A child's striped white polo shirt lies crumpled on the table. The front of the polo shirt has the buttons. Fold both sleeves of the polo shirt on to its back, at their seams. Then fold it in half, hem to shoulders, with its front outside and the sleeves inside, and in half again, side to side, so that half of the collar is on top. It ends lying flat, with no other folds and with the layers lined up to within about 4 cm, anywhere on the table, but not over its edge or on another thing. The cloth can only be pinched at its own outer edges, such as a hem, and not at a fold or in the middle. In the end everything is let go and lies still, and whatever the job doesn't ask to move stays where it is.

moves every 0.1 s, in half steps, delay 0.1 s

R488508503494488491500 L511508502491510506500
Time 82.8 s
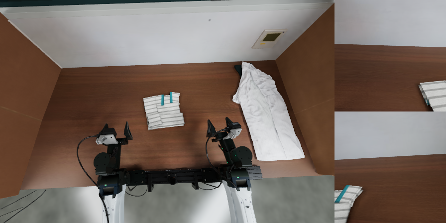C568 R560656300480508598597514519095 L439655295493509599599492507096

R477516505490478482500 L520514506484520512500
R467516508488466474492 L528516508479530517492
R458502505493460471492 L537504508480536521492
R456488504497456468493 L543488507484540522493
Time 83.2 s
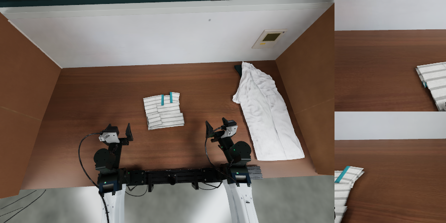C568 R558664302473522594596510525089 L440661295500522598600496501090

R452476507501454469500 L543484507487542523500
R455474508503454469494 L539486508487540523494
R457476510503454469500 L539486510487540523500
R458478512503454469494 L537486510487540523494
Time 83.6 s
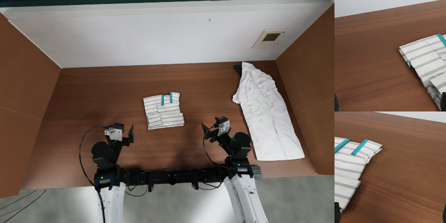C568 R552668302459536584590501544081 L446665296515536592598503483082

R458482512503454469500 L538486512487542523500
R460484513503454469494 L538486512489542523494
R458484514503452469500 L538486514489542523500
R458484516503452469494 L540486513491542523494
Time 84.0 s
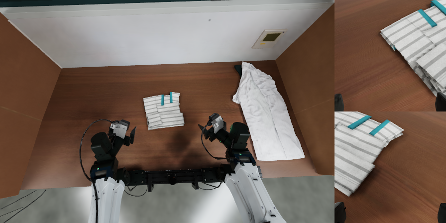C568 R546672303448552567577494564072 L451669297527554580592508463073

R459484518506454470500 L538486516491542523500
R459486518504454470495 L537486516491542523495
R459486519504454472500 L535486517490542521500
R462488523504456472494 L535488519490540521494
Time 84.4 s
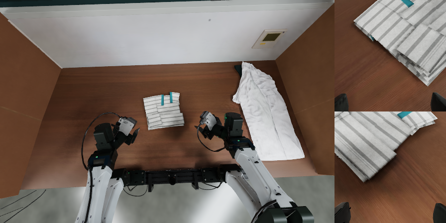C568 R541675303443565551561492579066 L455672297535566567584510447067

R465492524504458472495 L535488519490540519495
R467494526504458470494 L533490521490540519494
R469496527504458470500 L530490522492538520500
R470498529504458470494 L528492524492538520494
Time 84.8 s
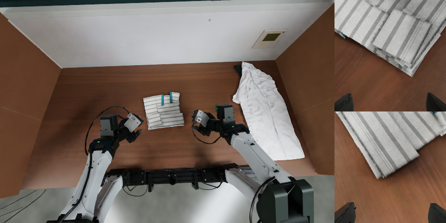C568 R534679304444577529538493592057 L461675298541579546569507428058

R470498529502458471500 L528496522490536521500
R467500528502458471495 L526496525488536521494
R468502530502458473500 L528498524488536519500
R469502527502462475494 L524498525492534518495
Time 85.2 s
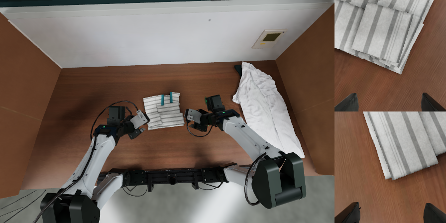C568 R530681305451586513520496598051 L465678298540587530556503417051

R474502529503466479495 L522496524493532516500
R477498526504470483500 L519494522497526513500
R485494524506480488500 L513490522502518508500
R484494522506482490500 L513492520501516506495
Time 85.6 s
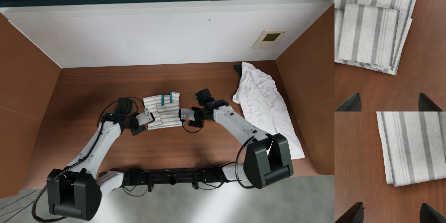C568 R526684307459591502503499600046 L468680300536592516543499410048

R482494520504482491500 L514492517497516507495
R480496519502480489500 L519494518495518507500
R480498519499478488500 L519496518495520507500
R482494520502482491500 L515494519499516504500
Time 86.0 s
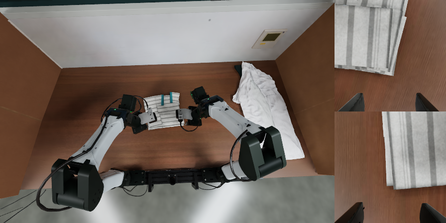C568 R524685307466594495494503600046 L470681300533594508536495407043

R486492520507486496500 L510492518502512502500
R489490517508492498500 L508488517506508499500
R491488514506494501500 L507488515506506499500
R491488514506494501500 L507488515504504499500
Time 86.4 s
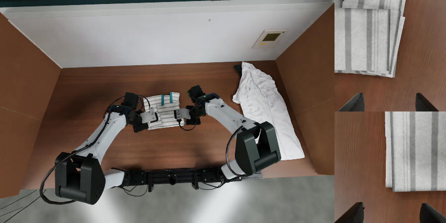C568 R524686308468595494490503599046 L471681301532595506533495406043

R491488514506496501500 L507488513
R492490512 L507490513
R495496505 L506494507
L503498503
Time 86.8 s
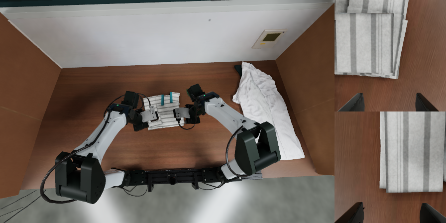C568 R522684309468595496489501599046 L471680302532595507532497405043

hold
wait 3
R492520502500500500494 L511522502500502500500
R486540501500500500494 L522544505500506500500
R483554498498500500494 L525558502500506500495
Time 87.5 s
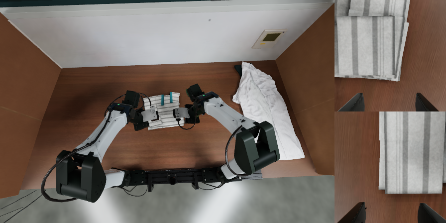C568 R521685310468595496488500599042 L473681304532594508530498405043

R489556488 L520562489494506501495
R496556480491504498500 L514558482492504502500
R499542480491504498500 L507542484494500501500
R502536481493506497500 L504538483494500501500
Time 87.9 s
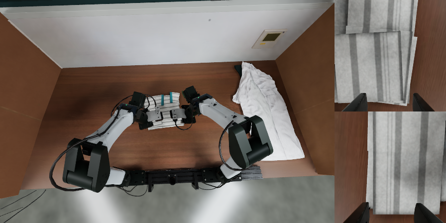C568 R518692312467594497486498599037 L477688306533594508526499403039

R502532483493506497500 L503534485
R502534481493506497500 L505536485494500501500
R504536481493506497500 L502536483494500501500
R504534481493504497500 L502534483494500501500
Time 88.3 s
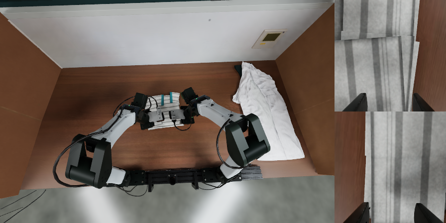C568 R517695312467594497486498599037 L478691306533594507524499403039

R506534480491504498500 L502534481494498501500
R504532481493504497500 L502534481494500501500
R506528480493506497500 L500530482494498501500
R506522480493506497500 L498524482494498501500
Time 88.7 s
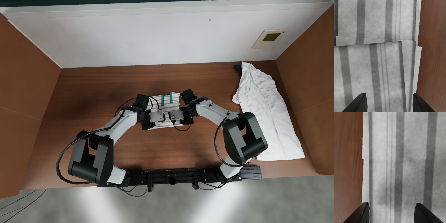C568 R516697312467594497486498599037 L480694306533594507523499403039

R508520482493506497500 L496520480494496501500
R510518481493504497500 L496518482494496501500
R510518481493504497500 L496518482494496501500
R508518482493504497500 L496518482494496501500
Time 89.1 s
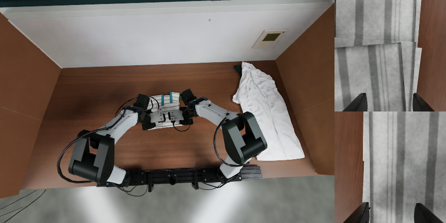C568 R516698311468595497486499599037 L480694306533594507523499403039

R507514486496504499500 L495514485
R505508493 L496508493
R503502497 L499502496
R500498500
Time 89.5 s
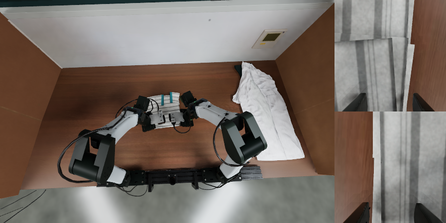C568 R517700309468595495488501599037 L479696304533594505524497403039

R500498500500500500462 L500500500500500500462
R500498500500500500462 L498500500500500500462
R500498500500500500488 L498500500500502500487
R500498502500500500489 L498500500500502500489
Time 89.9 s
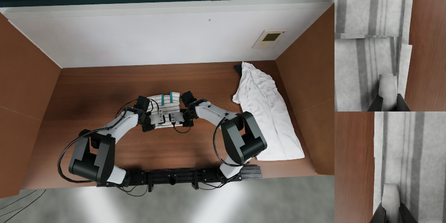C568 R517700309468595495488501599011 L479696304532594505525497403012

R500498500500500500489 L500500500500502500489
L500500500500500500489
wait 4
R500454518 L500462518
R502410536 L500422537
R493372569509502504490 L503388569508504498490
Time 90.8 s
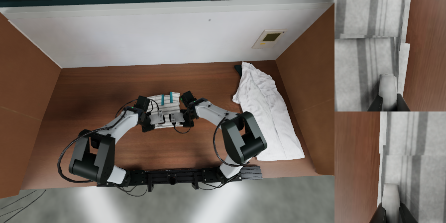C568 R518698308471595490488506599011 L479694303531595501524493403012

R492356592520502508490 L508372590518506496490
R496360599525502509490 L502376598520508498490
R501366602527500508490 L500382600520510499490
R503374606528500506490 L498384607523514501490
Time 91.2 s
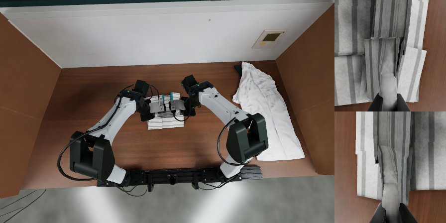C568 R517674321468595497491500600011 L481673316532595504521497402012

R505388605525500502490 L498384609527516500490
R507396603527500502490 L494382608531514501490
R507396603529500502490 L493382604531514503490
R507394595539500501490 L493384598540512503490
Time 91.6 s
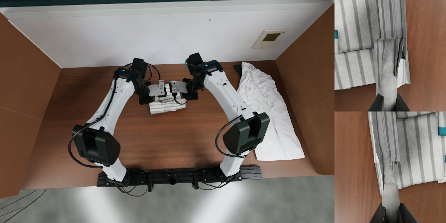C568 R517657335467594507493490599005 L481658330532594511514507401006

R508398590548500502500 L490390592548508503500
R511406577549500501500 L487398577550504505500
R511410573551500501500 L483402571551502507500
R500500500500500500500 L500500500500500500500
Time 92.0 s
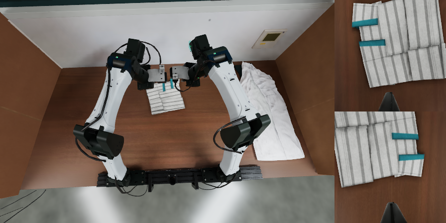C568 R517642348465589528495468595000 L482642344533589531509530405000

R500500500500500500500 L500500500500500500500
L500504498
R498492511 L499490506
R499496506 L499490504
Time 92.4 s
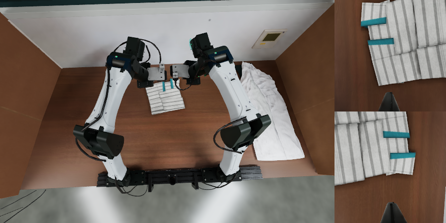C568 R517641349465589530495466594000 L482642345532589533508532406000

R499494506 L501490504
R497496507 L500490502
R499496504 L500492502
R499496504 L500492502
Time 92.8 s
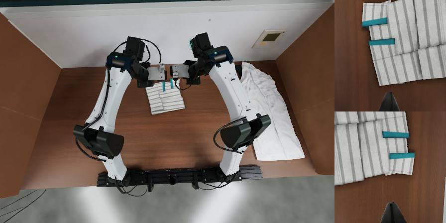C568 R517641349465589531495465594000 L482641346532589533508533406000

L500492502
L500492502
L500492502
R503528495494498501514 L496520491495498497514
R506558488488496501511 L492548481488496494511
R512580479480494501506 L486576466480494494506
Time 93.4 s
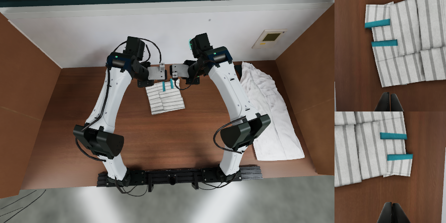C568 R517644350465589530495466594007 L483643346533588534508533406008

R513552483486494501500 L484556467483494496500
R511548485488492503510 L484546465485492495510
R509560484486492503511 L484546465486492493511
R512578479482490500505 L480560457482490494505
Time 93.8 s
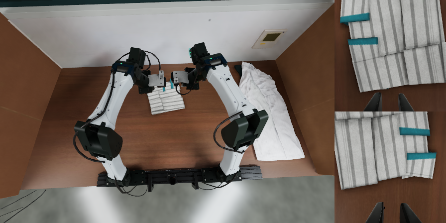C568 R518655347464591521493475597018 L481655343534591526511523403019

R509558484486492501500 L484546465485492495500
R509566486484492502511 L484548465485492495511
R509580484482490500511 L486552464484492493511
R510594481478490501505 L482564459480492492505
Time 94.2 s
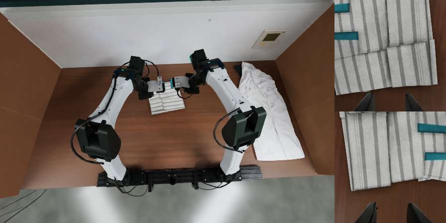C568 R520665345463592512490483598031 L479666338535592518515514402032

R509580484482492500500 L484550465484492493500
R509568486484492502511 L487542470487494495511
R508556488486492501511 L489540470487494495511
R508554488486494501505 L489540472487494497505
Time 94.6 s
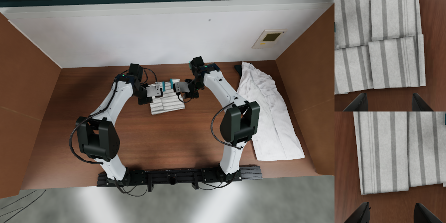C568 R521675343463593504488491599039 L478673335536592514517508402040

R506552488488494501500 L490538474485494497500
R506544488490494500500 L490534476487496497500
R506538488490496502500 L491536477487496497500
R506534490492496502500 L490538476487496499500
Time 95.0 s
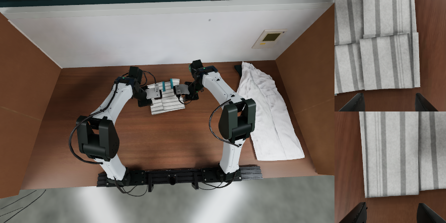C568 R522681342463593499486495599041 L477677333538592511519504402042

R506534490490496500500 L491538477487496499500
R506534490490496500500 L491540477485496499500
R504534491492496500500 L491540477485496499500
R504526491492496502500 L493538477487496499500
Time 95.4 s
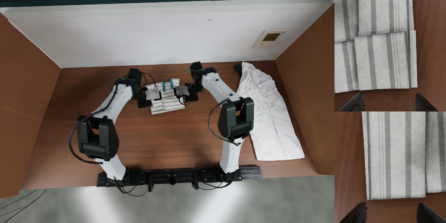C568 R522684341463593497485498599041 L476679333538592511519503402042

R504520491494498501500 L493534479487496499500
R505518493494498501500 L494528481487498499500
R505518493 L494526481490498500500
R505516493 L492526483490498500500
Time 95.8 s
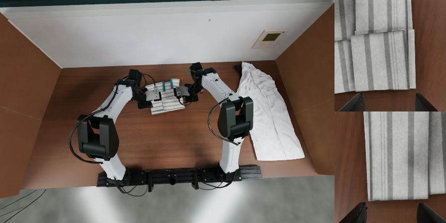C568 R522685341463593496485498599041 L476680332539592510520502402042

R505516493 L494524481490498500500
R503514493 L495520487492498500500
R503510495 L496514491494498501500
R502504498 L499508494
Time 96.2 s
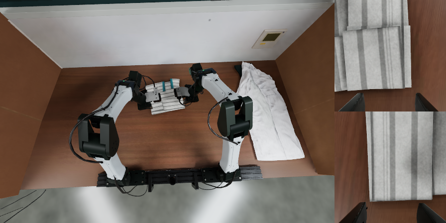C568 R523687340463593494484500599041 L476683330539592507521499402042

L499502496
hold
hold
hold
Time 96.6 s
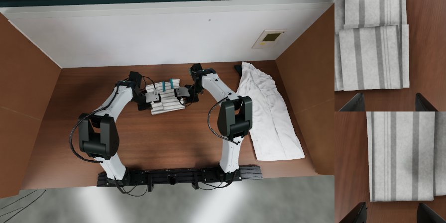C568 R523687340462592494484500599041 L476683330538592506521498402042

R492522494499500496500 L508522498498500502500
R488538491 L514538497497498505500
R485548487499498494500 L518548498497498505500
R487534489499498494500 L514536497
R486526491499498494496 L516528496
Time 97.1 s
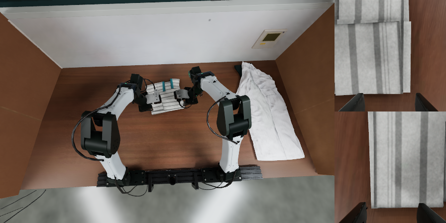C568 R522694339463592492483502599041 L476689329538592505524496403042

R487522495501500494500 L516524500501502506500
R488524494503502493500 L516524500499502506500
R490524492500502492500 L516524498499502506500
R492522494500502492500 L515522501501500506500
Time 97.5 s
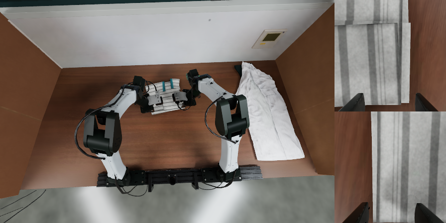C568 R520696338463593492482501598038 L477692329537593504524495403042

R491518498500502492500 L513518501
R491520498500502492500 L512518499
R491520496502502491500 L512520499499502506500
R493514497503502493500 L512514499501502506500
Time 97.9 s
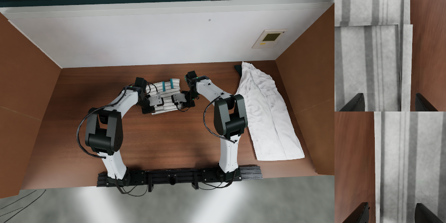C568 R519699337464593491482502598038 L478695329536593505525495403042

R498508498501502494500 L511508502
R498504500501502494500 L509502504
R496504501501502494500 L509500502
R498504500501502494500 L509502502
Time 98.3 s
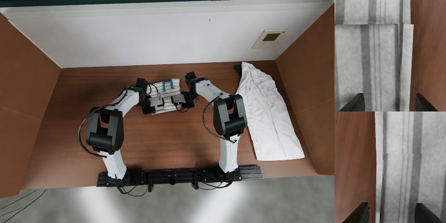C568 R519700337465593491482502598038 L479696329535593504526495403042

R498504502503502493500 L509502502
R498502502 L508500500
L504500499
hold
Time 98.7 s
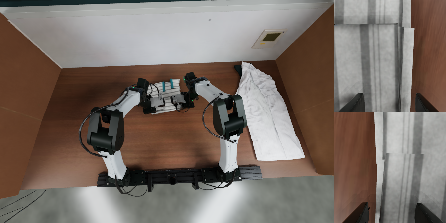C568 R519700337466594492482502598038 L479696329534594505524496403042

R498502502502500498461 L502500500500500500460
R498502502502500498461 L502500500500500500460
R498504500502500498486 L500500498498500500483
R498502500502500500489 L498500500498500500489
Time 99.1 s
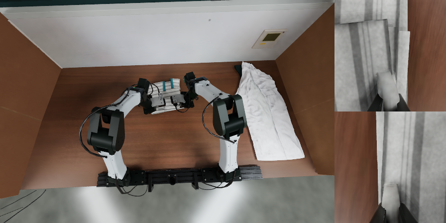C568 R519700337467594492483502598011 L480697329534594505524497403012

R500502500500500500489 L498500500500500500489
R500502500500500500489 L498500500500500500489
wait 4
R500470500 L498470502
R500440500 L498440502
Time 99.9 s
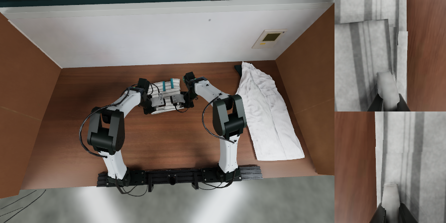C568 R519700337467594492483502598011 L480697329534594504524496403012

R499412506 L501410512
R493386524509500504490 L505386532514500497490
R489368531514500507490 L506370538518500496490
R491362531516500507490 L506362536520500496490
